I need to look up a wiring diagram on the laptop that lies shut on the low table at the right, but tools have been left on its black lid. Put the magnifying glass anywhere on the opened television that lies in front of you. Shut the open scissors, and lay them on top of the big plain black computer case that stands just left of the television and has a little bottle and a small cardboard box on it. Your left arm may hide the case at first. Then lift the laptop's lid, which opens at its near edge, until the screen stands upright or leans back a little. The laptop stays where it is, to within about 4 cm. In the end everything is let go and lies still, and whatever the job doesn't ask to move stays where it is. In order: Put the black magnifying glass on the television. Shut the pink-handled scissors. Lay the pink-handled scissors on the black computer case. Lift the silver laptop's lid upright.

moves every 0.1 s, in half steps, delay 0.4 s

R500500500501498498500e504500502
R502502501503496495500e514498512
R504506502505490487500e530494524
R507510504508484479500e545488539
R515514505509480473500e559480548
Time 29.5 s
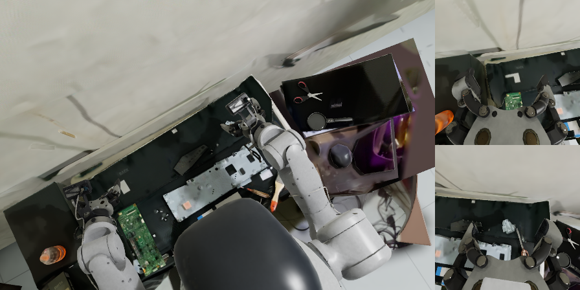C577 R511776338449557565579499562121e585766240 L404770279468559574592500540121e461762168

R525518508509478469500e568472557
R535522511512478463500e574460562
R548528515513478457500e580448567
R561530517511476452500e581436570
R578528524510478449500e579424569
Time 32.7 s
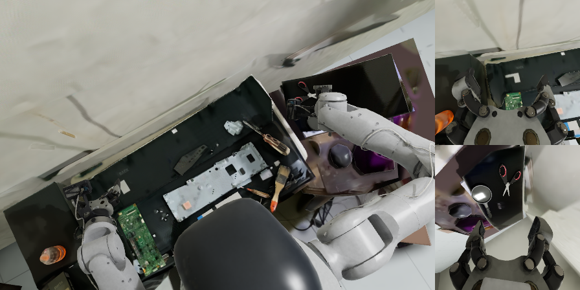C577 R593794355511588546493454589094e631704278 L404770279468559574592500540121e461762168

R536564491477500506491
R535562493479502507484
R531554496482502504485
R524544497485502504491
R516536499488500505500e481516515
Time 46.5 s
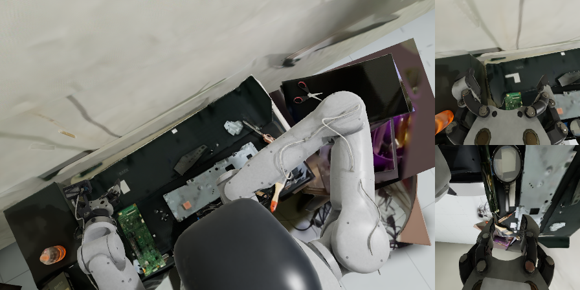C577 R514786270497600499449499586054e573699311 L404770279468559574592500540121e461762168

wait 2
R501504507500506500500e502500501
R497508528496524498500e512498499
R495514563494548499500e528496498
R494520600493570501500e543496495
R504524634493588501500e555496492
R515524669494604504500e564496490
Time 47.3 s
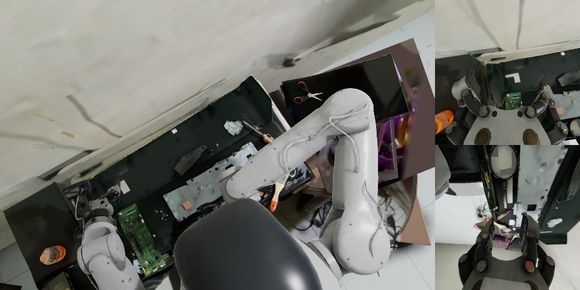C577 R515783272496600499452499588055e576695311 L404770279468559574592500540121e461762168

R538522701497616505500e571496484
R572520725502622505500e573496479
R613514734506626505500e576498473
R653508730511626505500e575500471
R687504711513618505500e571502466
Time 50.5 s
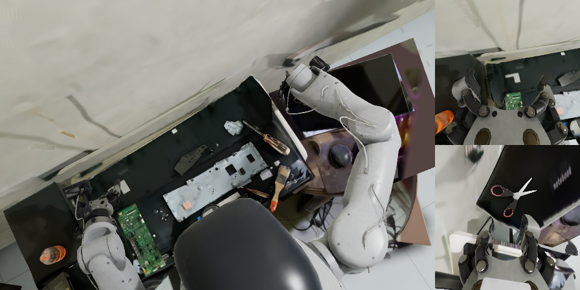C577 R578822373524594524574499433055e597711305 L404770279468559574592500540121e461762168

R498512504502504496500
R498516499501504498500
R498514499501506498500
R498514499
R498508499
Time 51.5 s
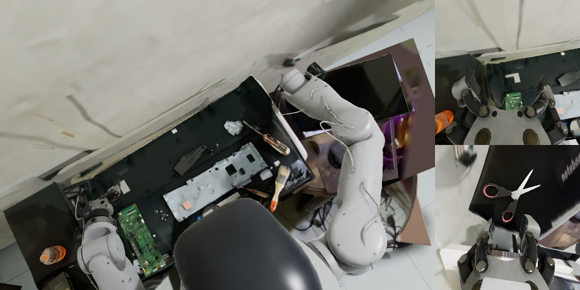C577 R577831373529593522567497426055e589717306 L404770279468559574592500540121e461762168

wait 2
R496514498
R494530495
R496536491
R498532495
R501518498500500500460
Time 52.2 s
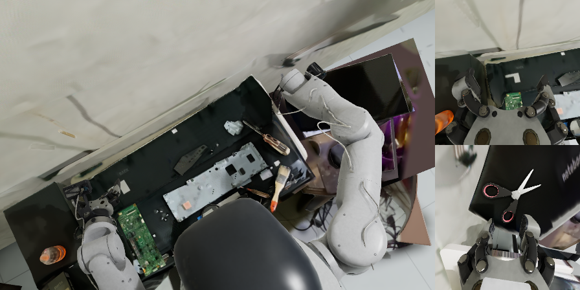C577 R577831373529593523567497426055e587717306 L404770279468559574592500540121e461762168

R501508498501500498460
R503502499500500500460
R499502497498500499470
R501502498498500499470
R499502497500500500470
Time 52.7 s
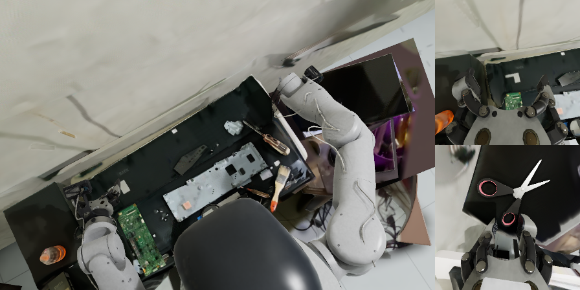C577 R576837373529593523567498426037e584721305 L404770279468559574592500540121e461762168

R504490496500494500490 L514498503501504489495
R508480493500490500490 L530496506501508480495
R514482494500480500490 L539490511503510472490
R520490492500472500490e527466505 L545486514504512466493
R525496486498470499490e526470502 L546486515503512463489
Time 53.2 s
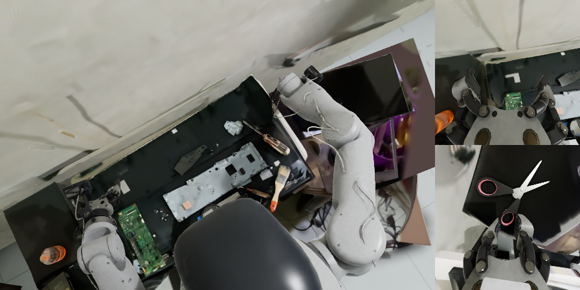C577 R576837372529593523568497426031e584721306 L405771279469560574592499539120e461762169

R526496488499468497490 L546490515503512463492
R523496489499470497490 L546490515503512463488e466496505
R522496487498470499490 L546490512503512463492e455494495
R522496487500470500490 L545494509501514467489
R524496488501472498490 L548494511501514467492
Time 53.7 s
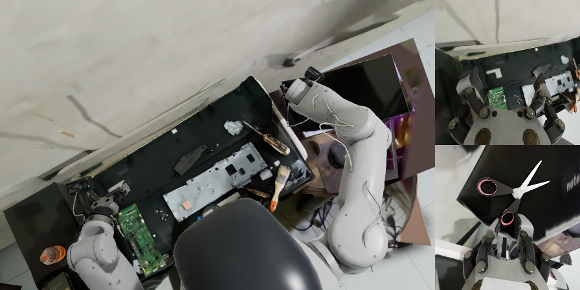C577 R580835369523593529582497444030e591714306 L417769282496564577591472529106e460762174

R523498485498472499490 L547490513502512465489e471496503
R520496488498470499490 L549490514503512463492e464494495
R524496488499470497490 L546496510499514466489
R522496487500470500490 L548494511500514464492
R522498487500470500490 L549490514503514463489e483496507
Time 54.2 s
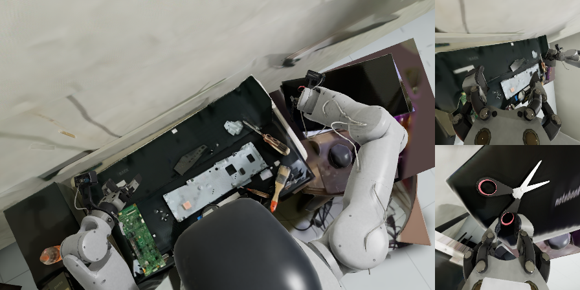C577 R585835365515593534595496469030e598709305 L431767286526558577579442517090e454762177

R524498488499470497490 L549490514503514463492e476494499
R524496488499470497490 L548496511500514464489
R523496489500470500490 L550494512500514464492
R524498488500472500490 L552492513501514462489e491498509
R524498488499472497490 L552490513503514463492e484496505
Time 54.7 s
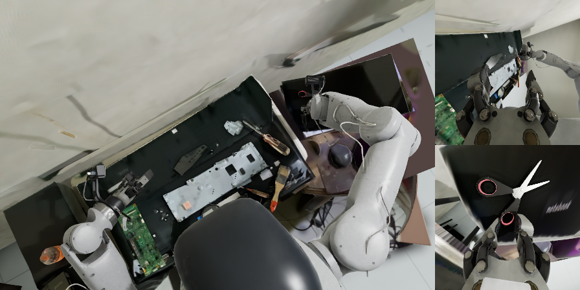C577 R590835360505593536600496498030e603706303 L445764289553543573557418507073e450761178

R522496488499470497490 L549498509499514466489
R522496488501470498490 L550494512500514464492
R522498491501474498490 L552490513503514463489e498500517
R520498492500476500490 L552490513503514463492e493498514
R513504500500486500490 L540498509499512470491
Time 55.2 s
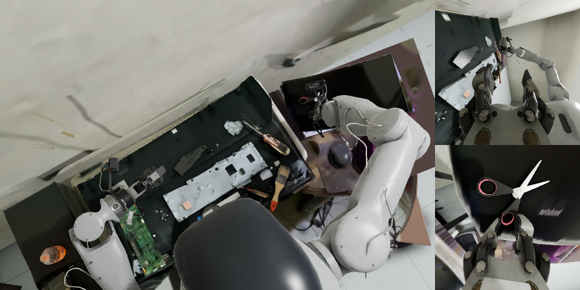C577 R595835356495594535596495526030e607704301 L459762291573521566527404500057e448761181

R512512504501494498490 L534498508500508478495
R504510502501498498525 L520496505502504487500e491498504
R499504502501498498525 L508498502e483496498
R498500504502500501520 L498504499
R498500504
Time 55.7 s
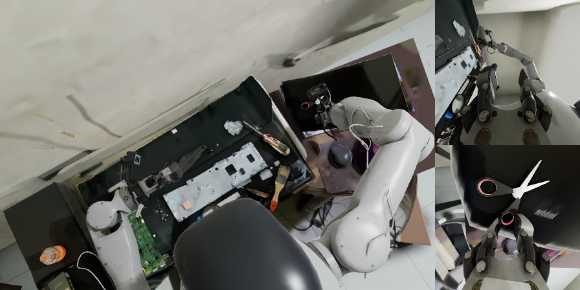C577 R600835353489594533589495545030e609703300 L471760294582496557497400497042e449761185

hold
R500498504
hold
R498476504498504499500
R498456504498508499500
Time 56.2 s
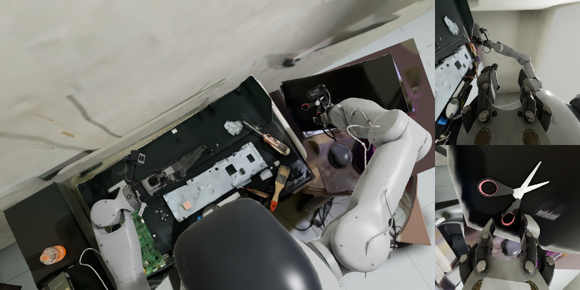C577 R600837353488594533589495545053e608704301 L473759294583492556493400497041e448760185

R496462507499506502500
R495484506495518502510 Le465490489
R493496505490532502510 Le457488487
R486498511490534502514 L502506496
R486500511488534501510
R487500509488534501513
R487500509489534499509 Le466488492
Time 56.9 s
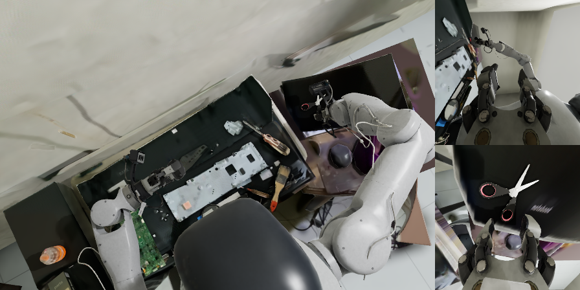C577 R599831354493595530594496534060e610700300 L473759295582492556493400496041e445760184

R487502509489534499513 Le462488490
R486502511488534501509 L501504498
R488502510488534501513
R488502510488534501509
R487502509488534501513
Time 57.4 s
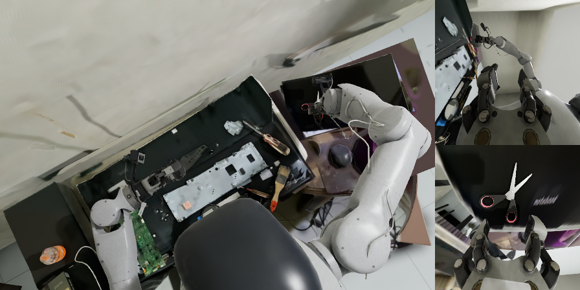C577 R596830356501598521600499502080e606702302 L473759295582492556493400496041e442759183

R487500509489536499509 Le473490495
R489502508491528500510 Le473488495
R490502506493520501506
R496502503496512498500
hold
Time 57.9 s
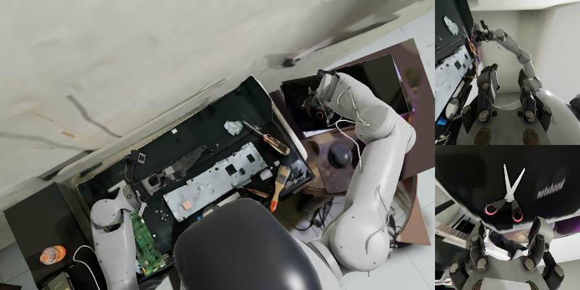C577 R592830359505599509595498469099e600706304 L473759295582492556493400496041e440758183

hold
hold
hold
hold
hold
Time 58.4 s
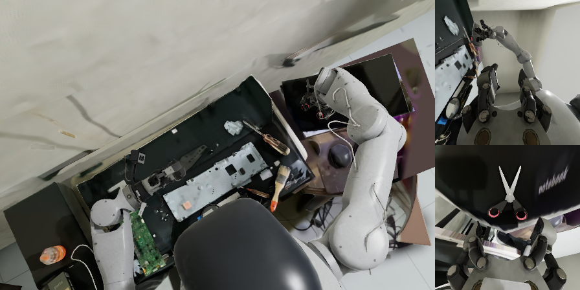C577 R591830360506600504590496457107e596709305 L473759294583492556493400497041e437757182

hold
R502514501500506500500
R504528502499512502500
R504534500500512500500
R503532499500510500500
R501526498
R501522498
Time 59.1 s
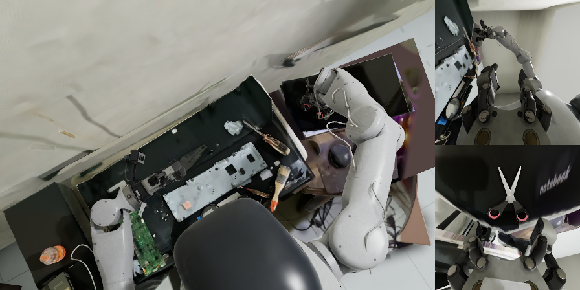C577 R590831360506600504589497455107e596710305 L473759295583492556493400497041e437757182

R499510497498500499489
R499498497498498499489
R500492500500500500477
R502492501500500500483
R504492502500500500475
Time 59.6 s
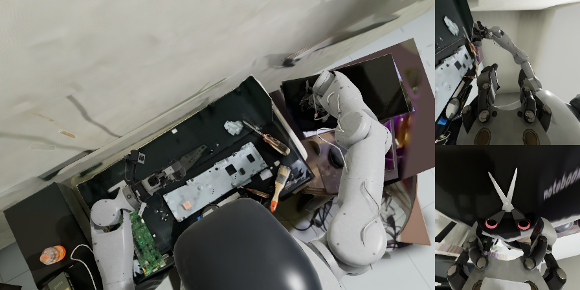C577 R591838360506600504586497448105e592718305 L473759295583492556493400497041e437757182

R502494501500500500483
R503496499500500500466
R504496500501500498474
R505470503503492499485
R504442504503484499485
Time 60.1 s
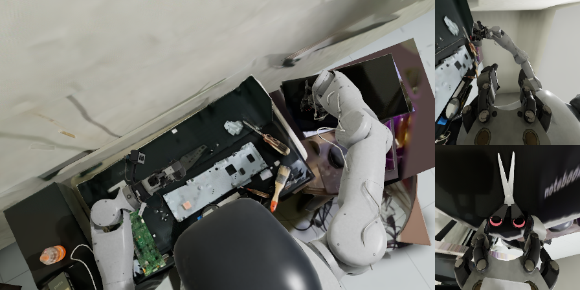C577 R590837360506600503586497449072e592717305 L473759295583492556493400497041e437757182

R506410510504478500485
R506394510504474500490
R504386511504474502490
R502386510504474502490
R504386511506474501490
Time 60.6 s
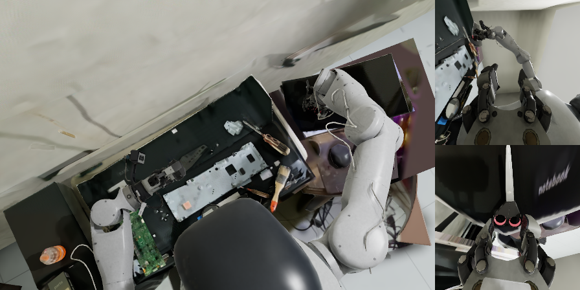C577 R591830360507600505590495457058e597709305 L473759295583492556493400497041e437757182

R502388510506474501490
R500388509505474503490
R500388509505472503490
R500408509505478503490
R498426508505484503490e531486471
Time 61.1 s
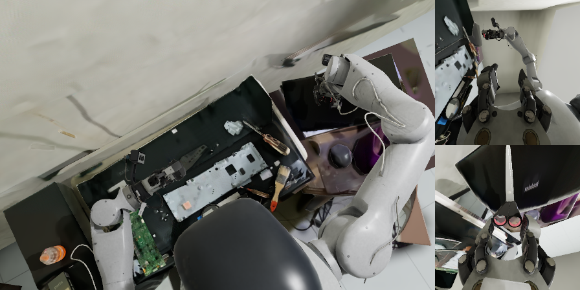C577 R594803361508599509598494481058e610690300 L473759295583492556493400496041e437757182

R500460504502492501490e520498483
R496488503
hold
hold
hold
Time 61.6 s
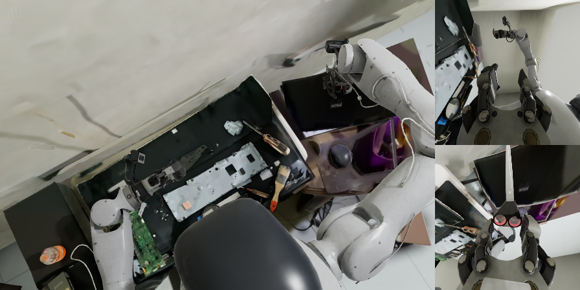C577 R595781362505599514600494500058e618681292 L473759295583492556493400496041e437757182

hold
R488504494498496504490e501502498
R446514482495486513490e496504504
R392528461490474524490e487506512
R345538435485464535490e478510520
R307538403478456547490e471514526
R284530368474454556490e468520528
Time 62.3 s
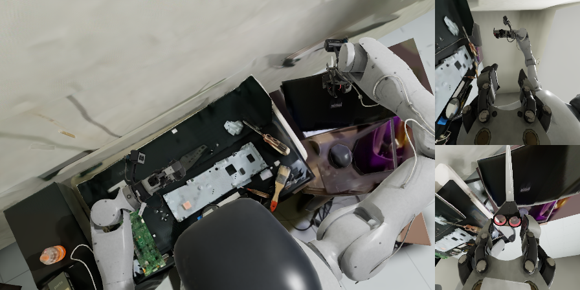C577 R592780362502599513600498503058e618682292 L473759295583492556493400496041e437757182

R275514342470456563490e465528529
R276488317465458570490e462536530
R295462307459466571490e463542528
R320436310457474572490e465546525
R351418329457482568490e468548520
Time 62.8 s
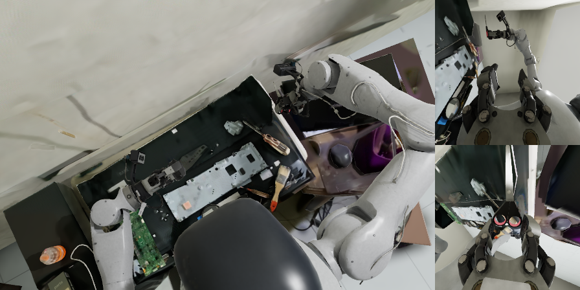C577 R553786343465593495589535530058e614685296 L473759295583492556493400496041e437757182

R384410356459490560490e473546513
R416414388464496549490e479540510
R444432420471498535490e484532505
R469458455483500520490e489520504
R488484480492500507490e495508502
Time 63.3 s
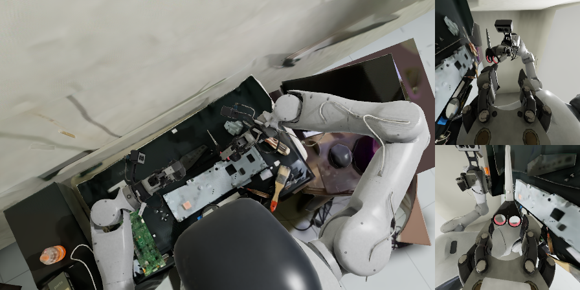C577 R500768295420539453531592523058e605696303 L473759295583492556493400496041e437757182

R498498495
hold
hold
hold
hold
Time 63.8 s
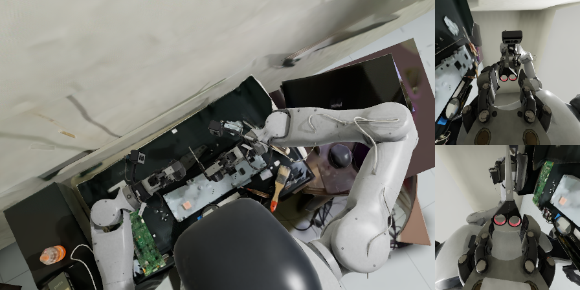C577 R490756282415512449509599507058e602701304 L473759295583492556493400496041e437757182

L517502511495502497500
L530504520491502495500
L529502519494500495500
L523500516496500496495
L521502515496500498495
L522500514
L519500512497502496500
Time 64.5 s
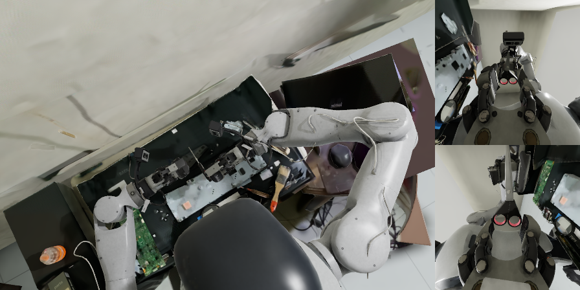C577 R490756281415511448509599506058e602702304 L476759297583493556491400500041e438757184

L514500507
L512500506
L512500508
L513500509
L513500509
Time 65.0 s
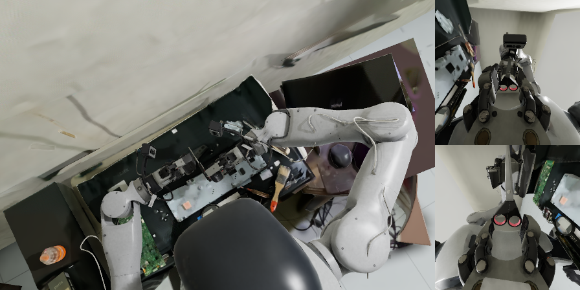C577 R490756281415511448509599506058e602702304 L481759300583493556490401502037e439757186

L509502505500500500463
L504502502500500500463
L502502501500500500477
L502496501501500498486
L502496501499500497487
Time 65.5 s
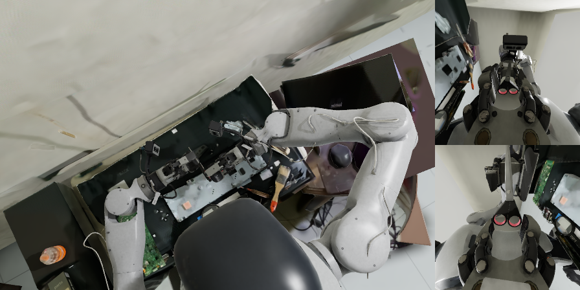C577 R490756281415511448509599506058e602702304 L484759301583492555489401502031e441758188

L502498501498500499487
hold
L502496501
L502496501
hold
hold
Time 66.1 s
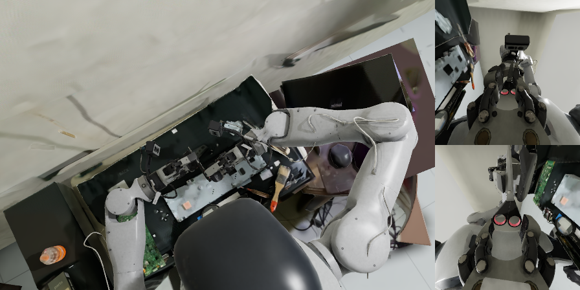C577 R490755281415511448509599506058e602702304 L484760301583493556490401503015e441758188

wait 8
R501500498500500500519
R501500498500500500519
R501502498500500500514
L496506500500500500490
L496506500500500500491
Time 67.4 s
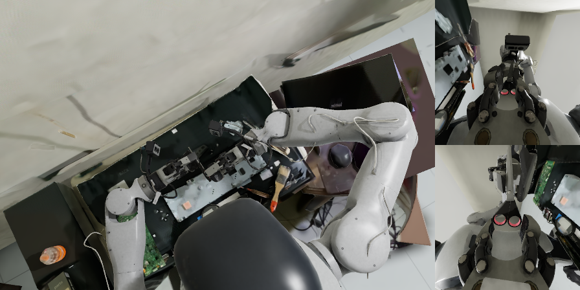C577 R490755281415511448509599506059e602702304 L484760302583493556490401504014e441758188

L497506501499500502491
L498504499499500502491
hold
hold
hold
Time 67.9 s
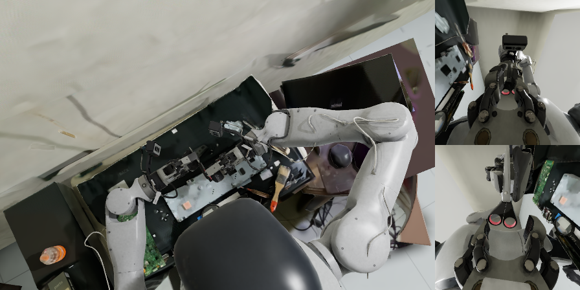C577 R491756281415512448510599507076e602702304 L484759302583492555489401503010e441758188

hold
L481494488
L464486477499500502491
L455468477493498514491
L458452481487498525491
L462438483490500529491
L464438486490500529491
L467440490487500529491
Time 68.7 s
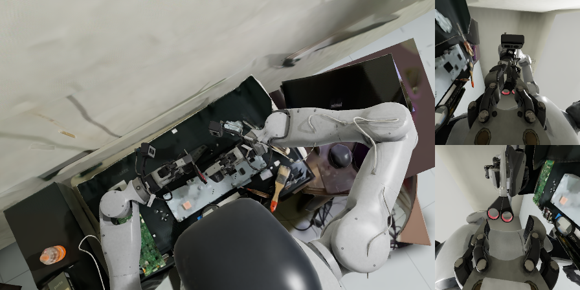C577 R490756281415511448509599506076e602702304 L479757299583496556491401505010e438757186

L467440490487500529491
L474450494493500523491
L480460495495500518491
L491480495497500510491
L498492499
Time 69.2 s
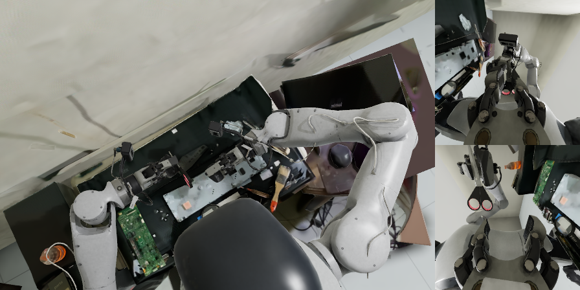C577 R490756281415511448509599506076e602702304 L469745295580523555515403519010e425750184

hold
hold
L487518504498500508491e491492500
L444566514495494529491e469472495
L372624518489488557491e444444487
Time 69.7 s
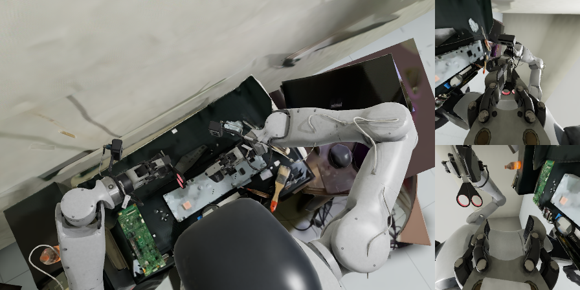C577 R490756281415511448509599506076e602702304 L466738294577533554525406522010e418744185

L294660504482482580491e429418477
L217658471475480595491e425400467
L313588471483488556491e457436478
L284564440480486557491e463432470
L207562392471486579491e462412456
L271534411478484556491e473434464
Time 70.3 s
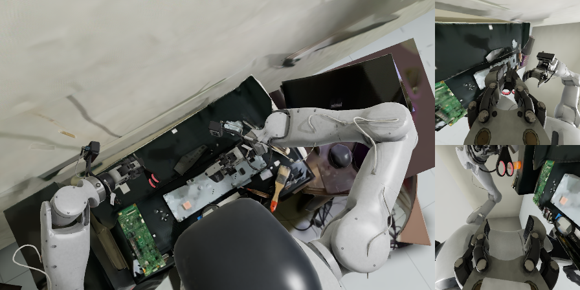C577 R490756281415511448509599506076e602702304 L441760296555562556556423531010e409735183

L312504403480488544491e483446467
L306498382475492546491e487446464
L324488387479484537492e490452466
L434490453493494514492e497480487
L492500494
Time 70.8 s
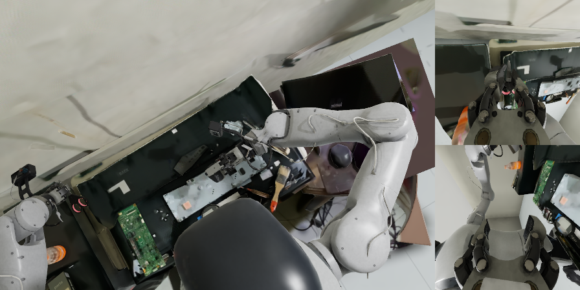C577 R490756281415511448509599506076e602702304 L378778278500590544583475551010e399716174

L502502501
hold
hold
hold
hold
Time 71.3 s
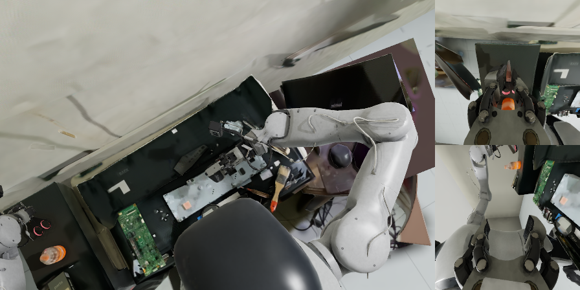C577 R490756281415511448509599506076e602702304 L350777260477592532583501556010e397708170

L501514498492500494492
L501524498485500490492
L500532504480500486492
L500534504480500486492
L499524506485498490492
L498518504488498492492
L498518504490500493492
L499518502491500495492
L501514503493500496492
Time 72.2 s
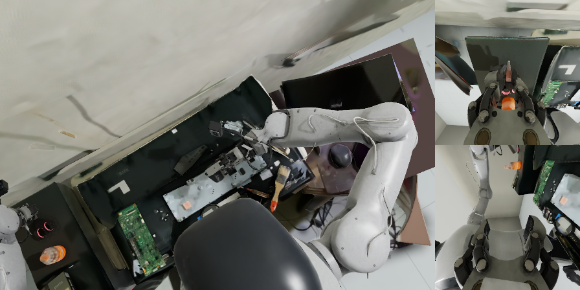C577 R490756281415511448509599506076e602702304 L350785259487598518583501555010e397711180

L501506503e497488519
L499508502e496486512
L494508499
L494512495
L498506499
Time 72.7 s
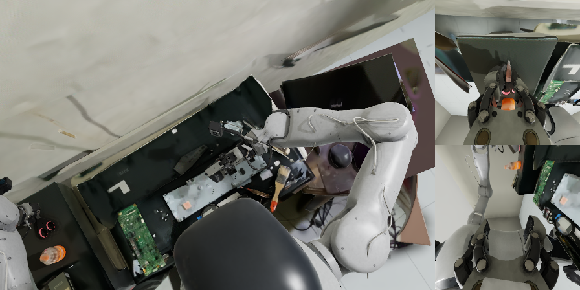C577 R490756281415511448509599506076e602702304 L350789259491599510583502555010e398713188

L502504501
L502504501
L502504501
hold
hold
